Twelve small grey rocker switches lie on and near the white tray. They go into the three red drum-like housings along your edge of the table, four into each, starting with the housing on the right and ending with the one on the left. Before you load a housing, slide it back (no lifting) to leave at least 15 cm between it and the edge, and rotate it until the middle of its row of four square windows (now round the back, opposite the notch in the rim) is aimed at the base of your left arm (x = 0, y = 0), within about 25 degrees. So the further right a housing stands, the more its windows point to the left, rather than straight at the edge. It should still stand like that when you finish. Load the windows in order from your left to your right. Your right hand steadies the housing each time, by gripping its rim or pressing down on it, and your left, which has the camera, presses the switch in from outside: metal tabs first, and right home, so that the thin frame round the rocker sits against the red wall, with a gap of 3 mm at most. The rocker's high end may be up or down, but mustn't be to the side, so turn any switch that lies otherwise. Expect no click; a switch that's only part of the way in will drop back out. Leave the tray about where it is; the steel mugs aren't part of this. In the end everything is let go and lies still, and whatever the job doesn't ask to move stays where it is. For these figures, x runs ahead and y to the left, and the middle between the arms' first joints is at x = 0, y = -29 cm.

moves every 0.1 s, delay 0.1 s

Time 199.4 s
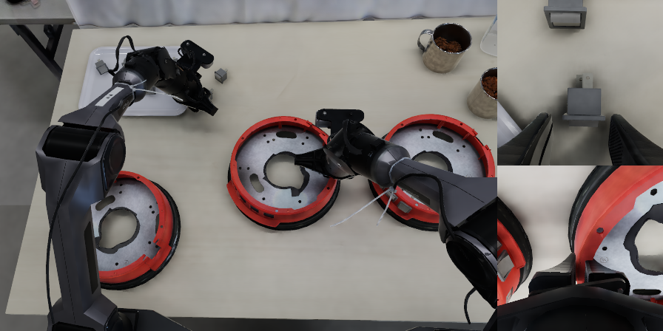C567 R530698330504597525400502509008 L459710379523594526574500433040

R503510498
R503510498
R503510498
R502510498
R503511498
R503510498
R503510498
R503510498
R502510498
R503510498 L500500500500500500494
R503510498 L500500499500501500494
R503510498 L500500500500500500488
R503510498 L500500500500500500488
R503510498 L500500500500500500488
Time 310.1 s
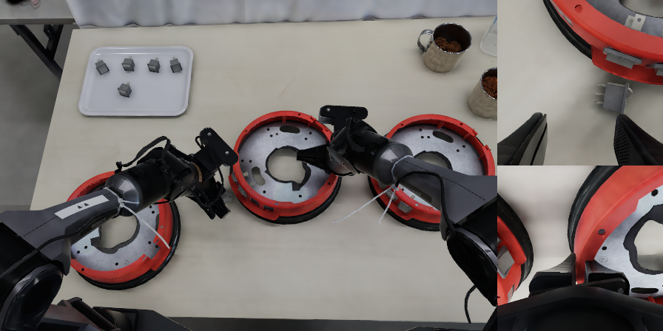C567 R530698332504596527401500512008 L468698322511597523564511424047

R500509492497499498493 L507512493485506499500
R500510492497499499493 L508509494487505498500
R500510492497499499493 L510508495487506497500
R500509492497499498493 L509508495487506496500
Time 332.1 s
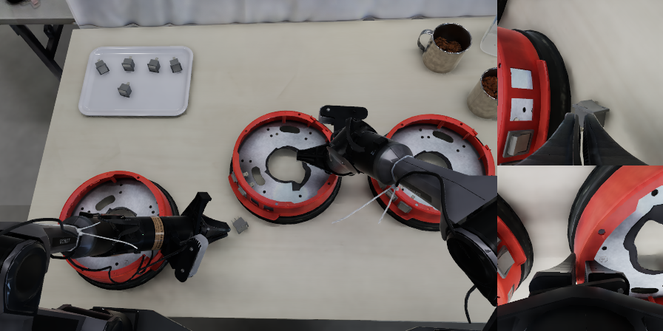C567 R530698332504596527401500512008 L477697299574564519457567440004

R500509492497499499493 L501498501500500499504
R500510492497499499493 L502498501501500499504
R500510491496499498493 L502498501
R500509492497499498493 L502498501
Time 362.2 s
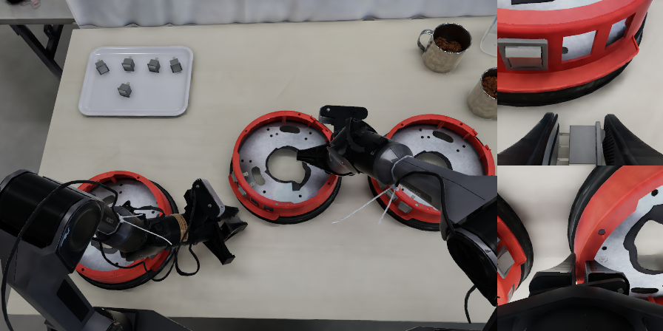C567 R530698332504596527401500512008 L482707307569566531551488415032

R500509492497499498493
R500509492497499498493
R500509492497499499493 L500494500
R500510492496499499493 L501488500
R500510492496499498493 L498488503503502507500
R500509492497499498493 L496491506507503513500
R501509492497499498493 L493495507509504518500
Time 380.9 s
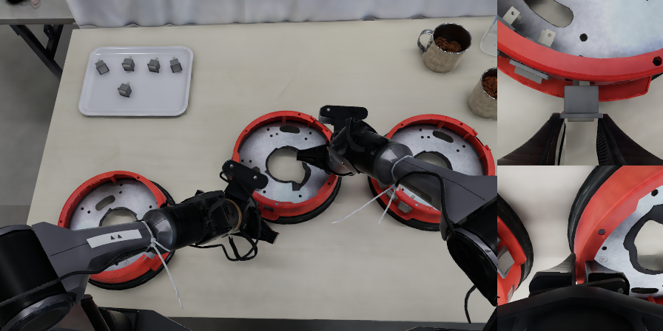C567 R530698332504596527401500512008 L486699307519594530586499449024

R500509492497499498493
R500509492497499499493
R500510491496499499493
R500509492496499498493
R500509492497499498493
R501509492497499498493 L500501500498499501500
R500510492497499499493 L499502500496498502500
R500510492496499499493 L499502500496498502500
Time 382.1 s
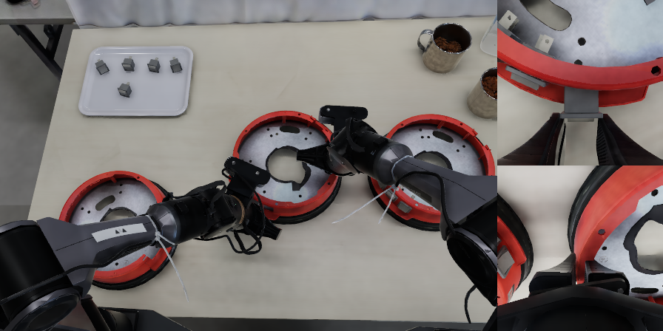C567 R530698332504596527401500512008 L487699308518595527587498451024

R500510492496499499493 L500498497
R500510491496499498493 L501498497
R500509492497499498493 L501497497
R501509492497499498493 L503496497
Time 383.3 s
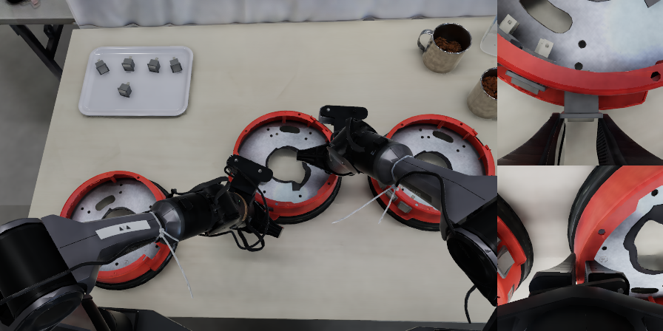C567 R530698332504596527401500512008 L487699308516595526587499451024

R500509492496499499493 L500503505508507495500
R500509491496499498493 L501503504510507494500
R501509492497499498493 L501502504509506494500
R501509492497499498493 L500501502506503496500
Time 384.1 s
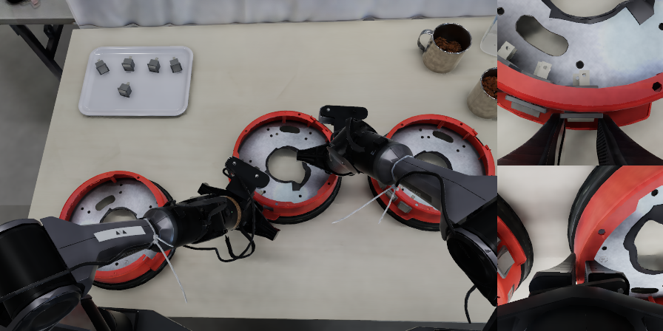C567 R530698332504596527401500512008 L488700311526590536582499443024

R501509492497499498493
R500509492497499499493
R500510492496499499493
R500510492496499498493
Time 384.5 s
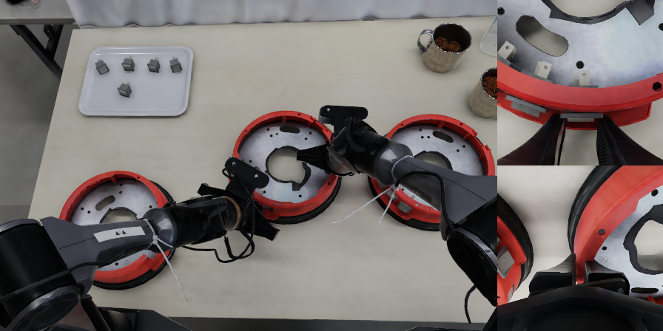C567 R530698332504596527401500512008 L488700311526590536582499443024

R501509492497499498493
R501509492497499498493
R500510492497499499493
R500510491496499499493
R500509492497499498493
R500509492497499498493
R500509492497499498493 L500500500500500500514
R500509491496499499493 L500500500500500500506
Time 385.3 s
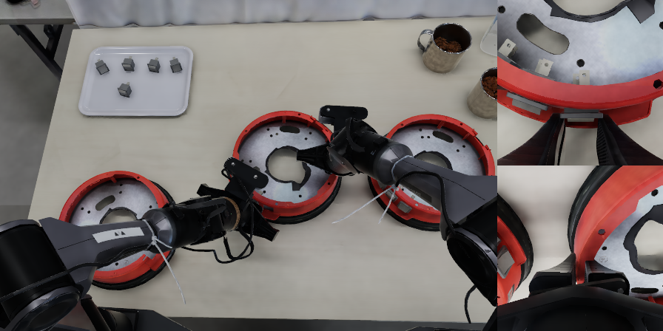C567 R530698332504596527401500512008 L488700311526590536583499444028

R500510492496499499493
R500510492497499498493
R501509492497499498493
R500509492497499498493
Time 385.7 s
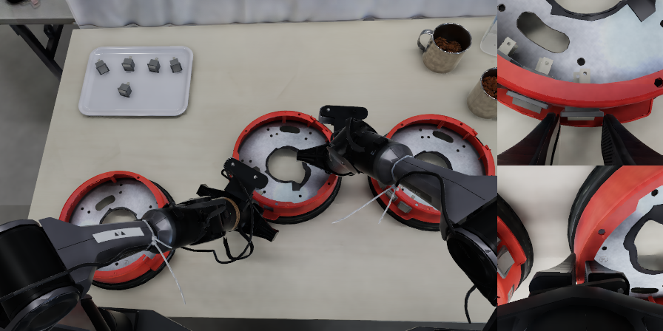C567 R530698332504596527401500512008 L488700311526590536583499444030

R500509492497499499493
R500510492496499499493 L499499498
R500509492496499498493 L498499495
R500509492497499498493 L496501494500502500500
R500509492497499498493 L495502494500504500500
R500509492497499499493 L497502495500504500500
R500510491496499499493 L499500497
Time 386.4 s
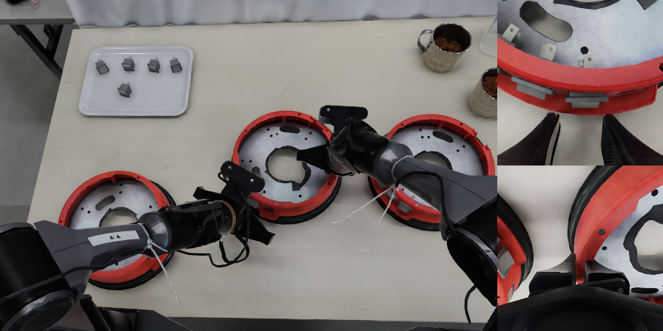C567 R530698332504596527401500512008 L486701309526590535581500441030

R500509492496499498493 L501499498500501498494
R500509492497499498493 L502499498500501498494
R500509492497499498493 L504499502500500499488
R500509492497499499493 L506499506500500499488
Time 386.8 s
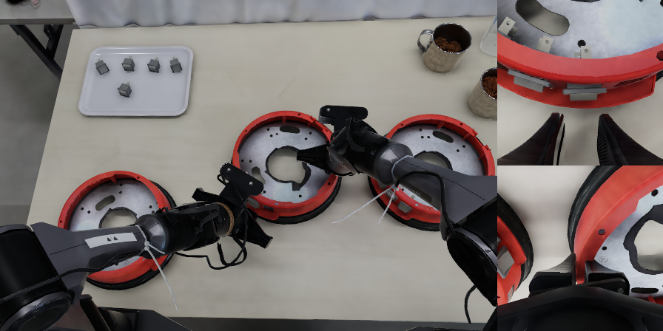C567 R530698332504596527401500512008 L486701308526590535580499441020

R500509492496499499493 L507499507500500499489
R500510492496499498493 L506500507500500499492
R501509492497499498493 L505502505
R500509492497499498493 L505503505
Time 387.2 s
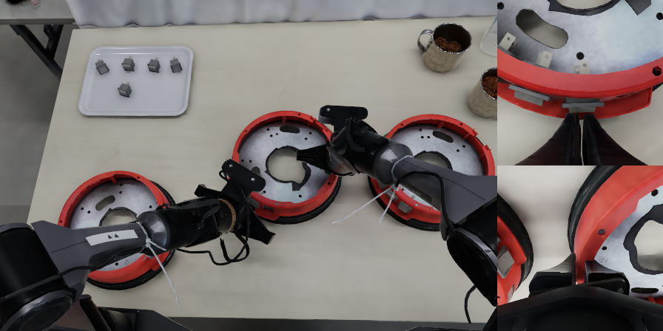C567 R530698332504596527401500512008 L487700310527590535581499441003

R500509492497499499493 L505503504
R500509492497499499493 L504503503
R500510492497499498493 L501502500
R500510492497499498493 L499502497
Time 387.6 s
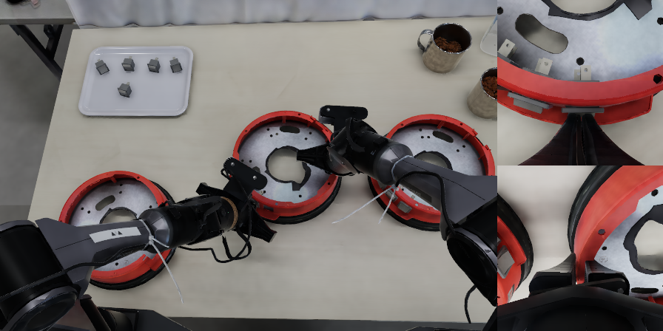C567 R530698332504596527401500512008 L488700311527590535581499441003

R500509491496499499493 L498502495
R500509491496499499493 L499502495
R500510492497499498493 L500500498
R500509492497499498493 L502499499
R500509492497499498493 L502499499
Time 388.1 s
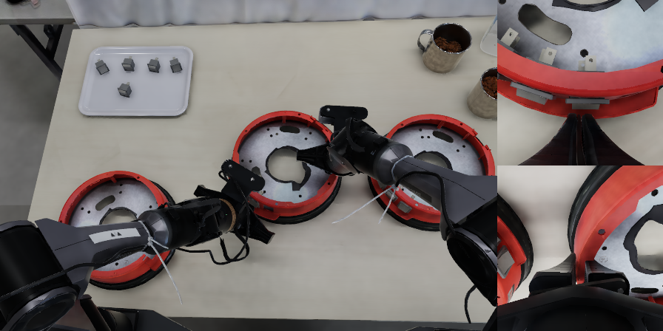C567 R530698332504596527401500512008 L486701310526590535581499442003

R500509492496499499493 L502499499
R500510491496499499493 L502499499
R500509492497499498493 L502499499
R501509492497499498493 L502500499
R501509492497499498493 L502500499
R500509492497499499493 L502500499
R500509492496499499493
R500509492496499498493
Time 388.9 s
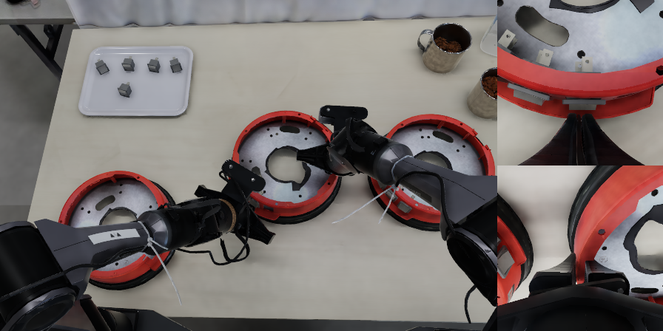C567 R530698332504596527401500512008 L487701310527590535581499441003

R500509492497499498493
R500509492497499498493
R500510492497499499493 L498490499
R500509492496499499493 L497480498
R500509492497499498493 L501470512502497499517
R501509492497499498493 L508464526503493498517
R500509492497499498493 L510468537503490498533
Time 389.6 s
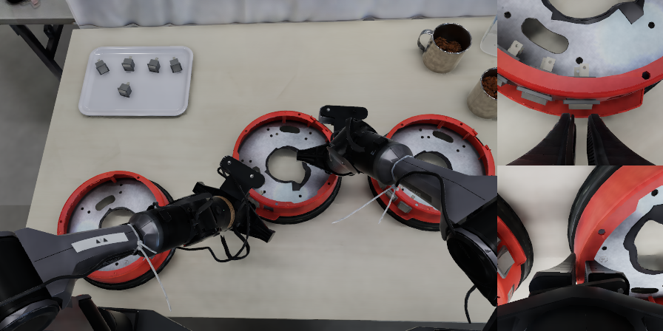C567 R530698332504596527401500512008 L489693312528588537582498442019

R500509492497499499493 L507475542502489498525
R500510491496499499493 L504482542501489499512
R500509492496499498493 L501493530499492501500
R500509492497499498493 L499496531499492502500
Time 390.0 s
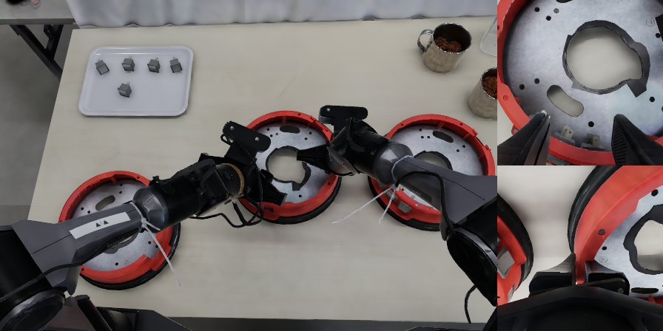C567 R530698332504596527401500512008 L492684325527586544587497451043

R500509492497499498493 L498496536499491502500
R500509492497499499493 L497494543499489502500
R500510491496499499493 L496497531499492502500
R500509492496499498493 L494498531498491502500
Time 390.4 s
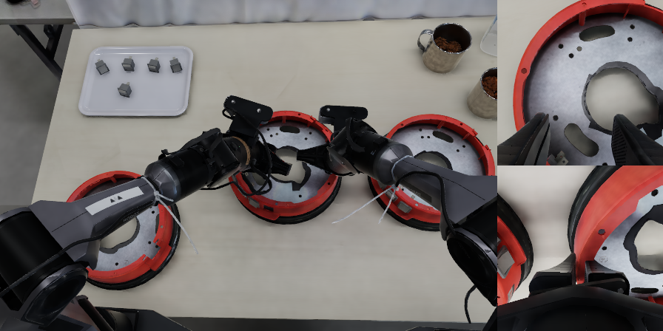C567 R531698332504596527401500512008 L492682337523585547591498459043

R501509492497499498493 L492500535498490502500
R500509492497499498493 L491499542498488502500
R500510492497499498493 L491500533498491502500
R500510492496499499493 L488501533498490501500
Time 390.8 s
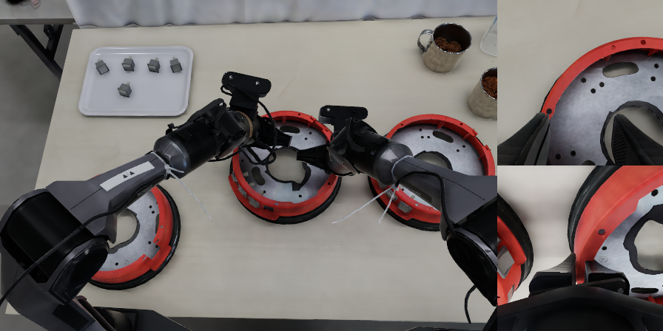C567 R530698332504596527401500512008 L491680348517586548595499468043

R500509491496499499493 L486501536497489501500
R500509492497499498493 L485501541497488501500
R500509492497499498493 L486502532497490501500
R501509492497499498493 L484504531497490501500
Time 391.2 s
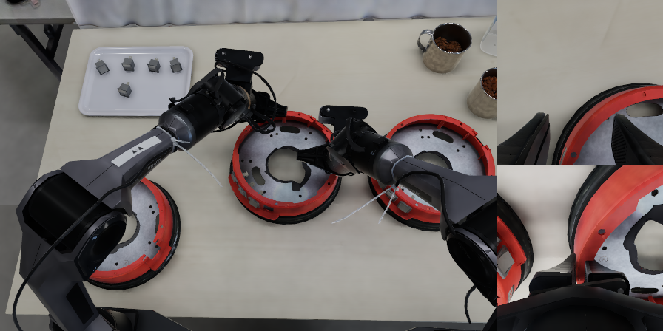C567 R530698332504596527401500512008 L487680360512586549598499479043

R500509492497499499493 L481504533497490501500
R500510492496499499493 L478504538497488501500
R500509492496499498493 L481504529498490501500
R500509492497499498493 L478505529498490501500
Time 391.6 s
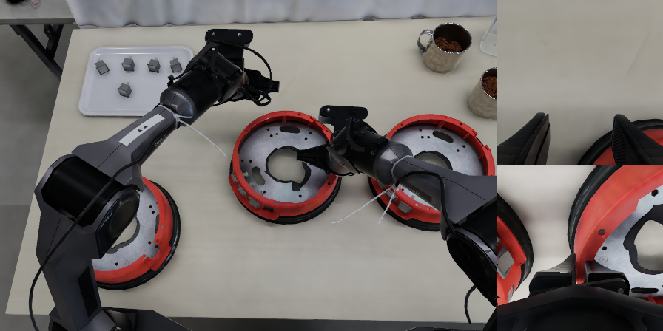C567 R530698332504596527401500512008 L482680371506587549599499489043

R500509492497499498493 L475506531497489501500
R500509492497499499493 L473506535497488501500
R500509492496499499493 L476506527497490501500
R500510492496499498493 L473508525497490500500
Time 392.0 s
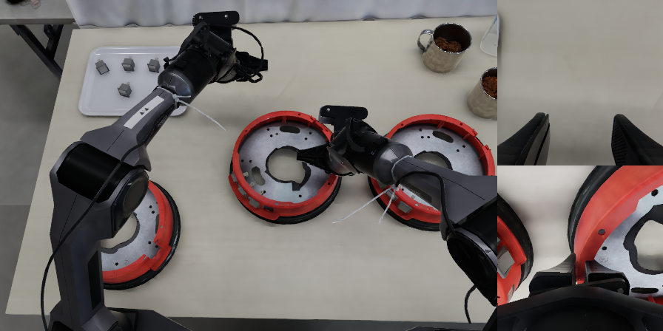C567 R530698332504596527401500512008 L476681381500587549600500499043

R501509492497499498493 L470509526496489500500
R501509492497499498493 L467510529496487500500
R500509492497499499493 L472509521497490500500
R500509492497499499493 L469511518496490500500
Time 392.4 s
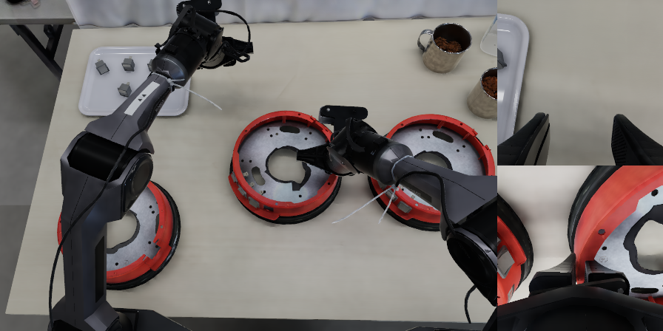C567 R530698332504596527401500512008 L467683389495588547600500510043

R500510491496499498493 L466513519496489500500
R500509492497499498493 L462515521495488500500
R500509492497499499493 L469513515496490500500
R500510491496499499493 L468518510495490500500
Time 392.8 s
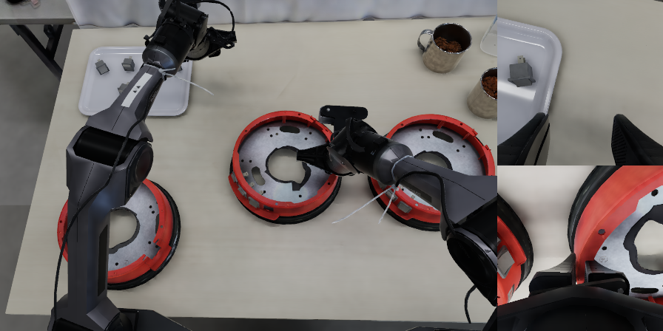C567 R530698332504596527401500512008 L458686395490589544598501520043

R500509492496499498493 L470521507494491500500
R500509492497499498493 L472523505494492500500
R500509492497499498493 L475522503494493500500
R500509492497499499493 L478518502495493500500
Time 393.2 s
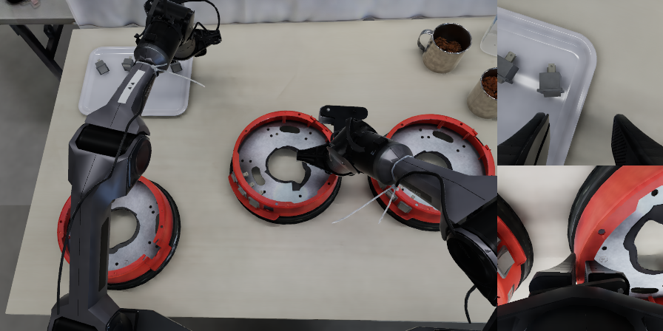C567 R530698332504596527401500512008 L450692397487591539596502527043

R500509492496499499493 L484515501497495500500
R500510492496499498493 L489514500498496500500
R500509492497499498493 L492513500498497500500
R501509492497499498493 L493514500
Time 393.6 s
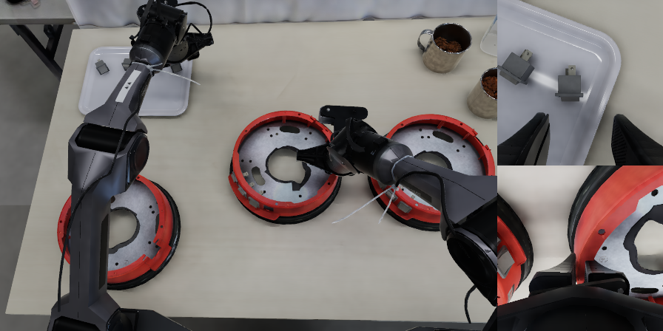C567 R530698332504596527401500512008 L447696397486592537595502531043

R500509492497499499493 L493514500
R500509492497499499493 L493514501
R500510492496499498493 L493514501
R500510492496499499493 L493511500
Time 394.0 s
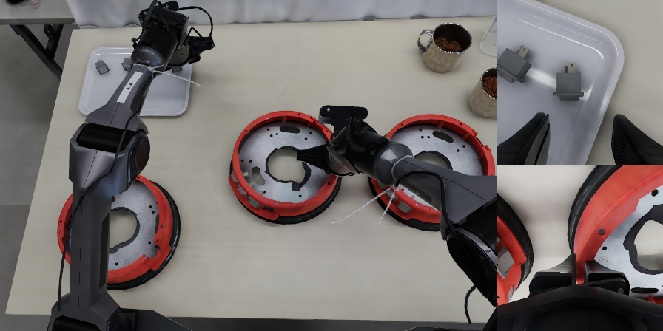C567 R531698332504596527401500512008 L447699397486592536595502531043

R500509492497499499493 L492508500
R501509492497499498493 L492506500
R501509492497499498493 L493504501
R500509492497499499493 L493504501
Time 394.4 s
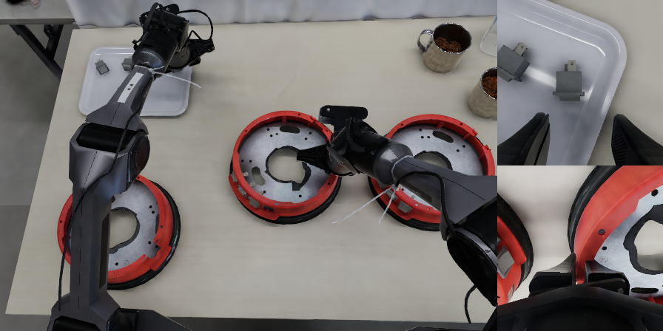C567 R531698332504596527401500512008 L447700397486592536595502531043

R500509492497499499493 L493503501
R500510491496499498493 L494503501
R500510492496499498493 L496502501
R500509492497499499493
R500509492497499499493
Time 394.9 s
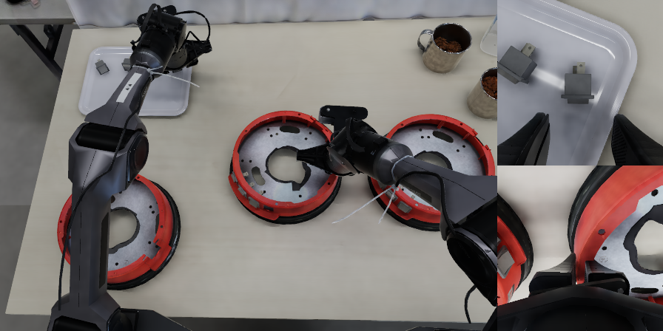C567 R531698332504596527401500512008 L445701397485592535595503532043

R500509492497499498493
R500509492497499498493
R500510491496499499493
R500509491496499499493
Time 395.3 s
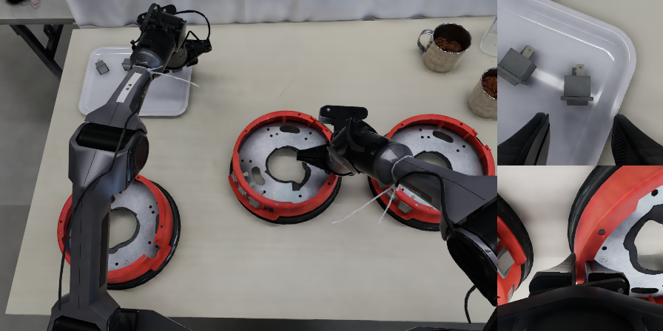C567 R531698332504596527401500512008 L445701397485592536595503532043

R500509492497499498493
R501509492497499498493 L498505501501499499500
R500509492497499498493 L496509504503499497500
R500510491496499499493 L496508504503499497500
R500509492496499499493 L497508505503500498496
R500509492497499498493 L499506505
R501509492497499498493 L501507504
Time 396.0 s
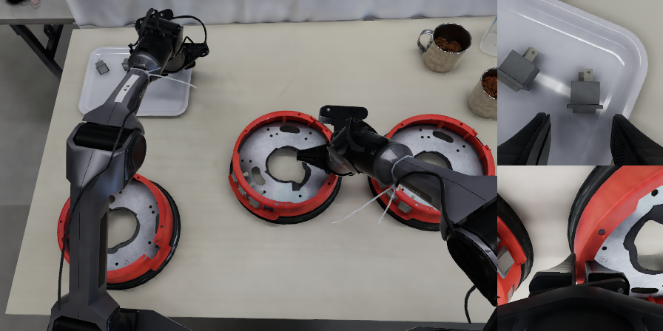C567 R531698332504596527401500512008 L443704398486592538594501533040

R500509492497499498493 L501509503
R500509492497499499493 L501509502
R500510491496499499493 L501510501
R500510492496499498493 L501510501
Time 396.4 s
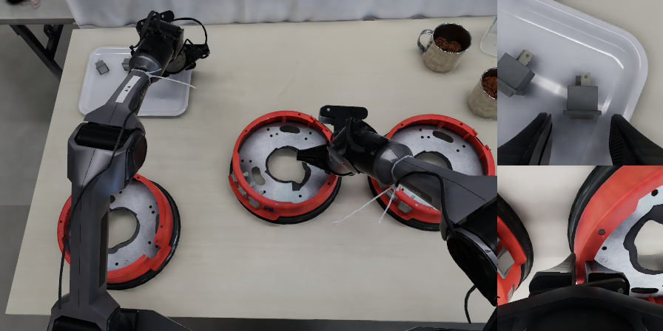C567 R531698332504596527401500512008 L444706399487592538595500533040

R500509492497499498493 L501508501
R500509492497499498493 L500507501
R500509492496499499493 L500505500
R500509492496499499493 L500503500
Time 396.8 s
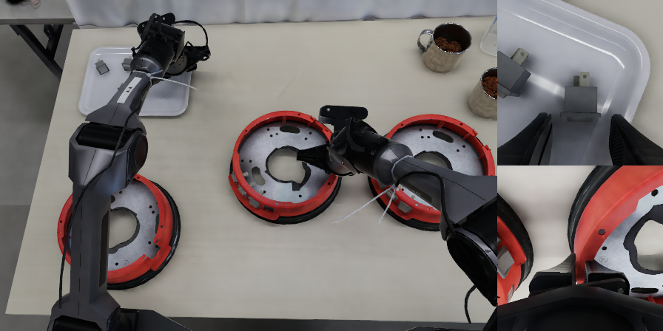C567 R531698332504596527401500512008 L444708399487592538594500533040

R500509492497499498493 L500502500
R501509492497499498493 L500502500
R500509492497499498493
R500509492496499499493
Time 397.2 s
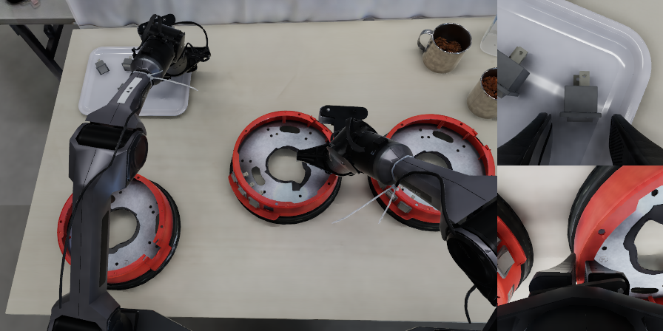C567 R530698332504596527401500512008 L444709399487592538595500533040

R500509492496499499493
R500510492497499498493
R501509492497499498493
R500509492497499498493
R500510491496499499493
R500509492496499499493
R500509492497499498493 L499499501
R501509492497499498493
R500509492497499498493 L499499501499500500495
R500509492497499499493 L500499501499500500495
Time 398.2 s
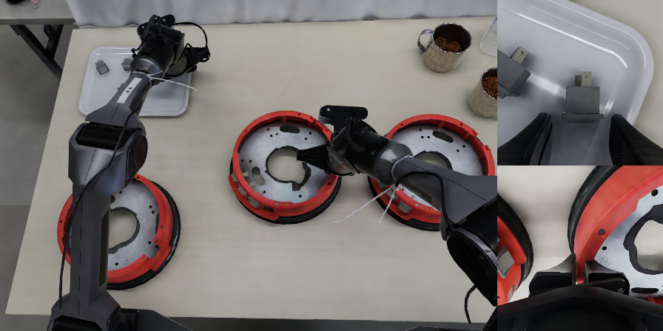C567 R530698332504596527401500512008 L444709399487591538594500533038

R500510491496499499493
R500509491496499498493
R500509492497499498493 L501502498
R501509492497499498493 L501501498
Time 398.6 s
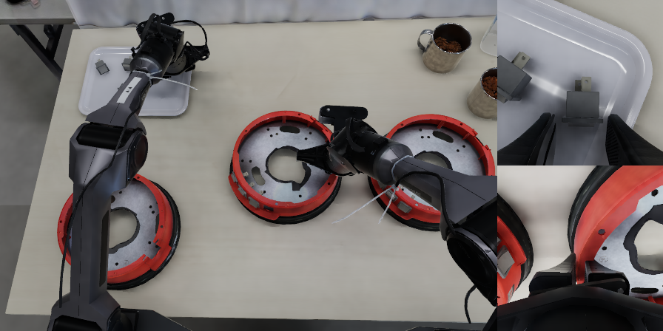C567 R530698332504596527401500512008 L443708400487591538594500533036

R500509492497499499493 L501501499499500500494
R500510491496499499493 L501500500500500500494
R500509492496499498493 L501500500500501500488
R500509492497499498493 L500500500500501500488
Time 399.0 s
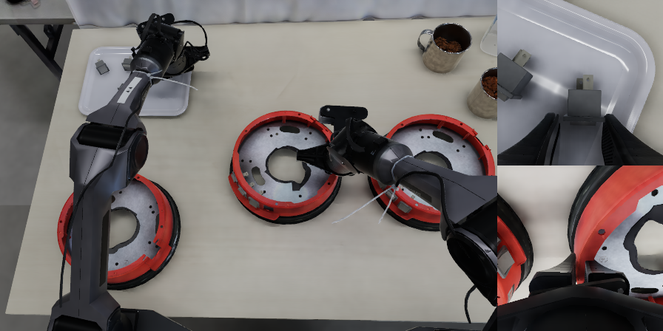C567 R531698332504596527401500512008 L443708399487592538594500533026

R500509492497499498493 L500500500500500500488
R500509492497499499493 L500500500500500500488
R500509492496499499493 L500500500500500500494
R500510491496499498493 L500500500500500500494
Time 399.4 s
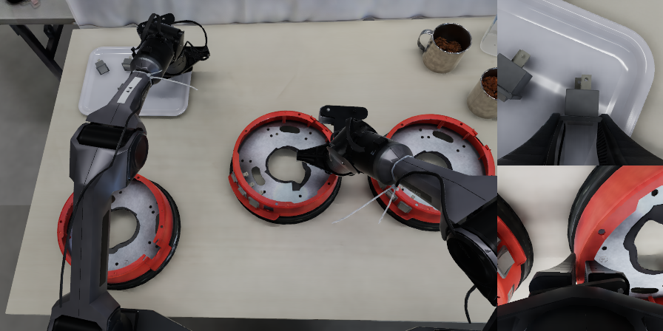C567 R531698332504596527401500512008 L443708399487592538595500533024

R501509492497499498493 L500496500500500500494
R501509492497499498493 L500491500500500500504
R500510491496499499493 L504480497500501500500
R500509492496499499493 L509470494500503501500
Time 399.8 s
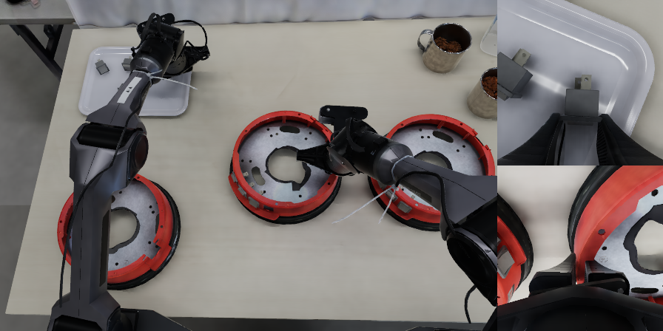C567 R531698332504596527401500512008 L443708399487592536594501533024

R500509492497499498493 L517467486499507502500
R500509492497499498493 L527467480498510503500
R501509492497499498493 L534472474497513504500
R500509491496499499493 L536479468496513504500
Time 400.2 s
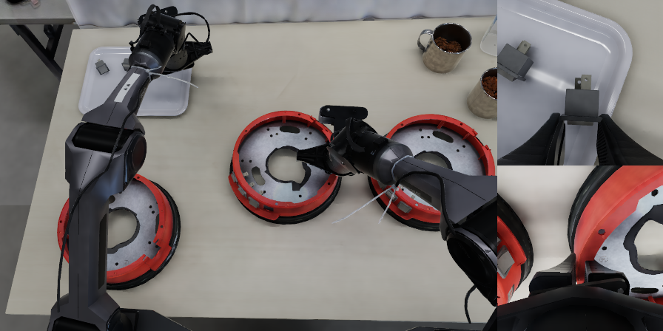C567 R531698332504596527401500512008 L449699394487593535597504525024

R500509492496499499493 L533483466496513505500
R500509492497499498493 L531484466496513505500
R501509492497499498493 L520487477498509503500
R501509492497499498493 L518487477499507503500
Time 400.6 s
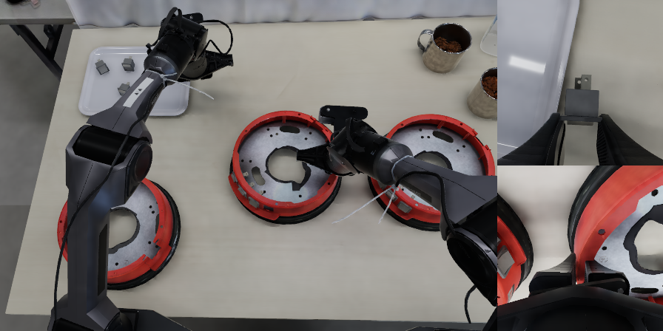C567 R531698332504596527401500512008 L460695384489594532599508512024

R500510492496499499493 L518485473500505502500
R500510492496499499493 L523483467501505502500
R500509492497499498493 L519485478502504501500
R501509492497499498493 L519485478503503500500
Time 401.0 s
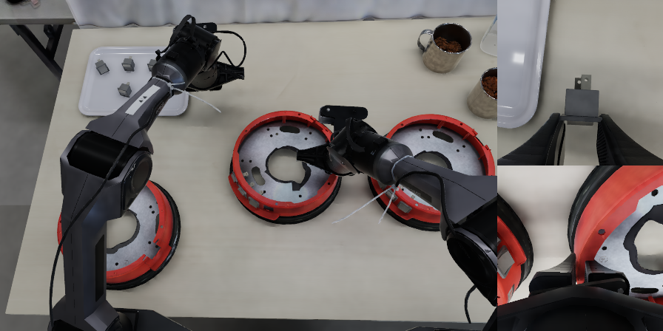C567 R531698332504596527401500512008 L466692375489595530599510506024

R501509492497499498493 L518484474503501500500
R500509491496499499493 L520483468504500499500
R500510491496499499493 L517486478504501499500
R500509492497499498493 L516486477504500498500
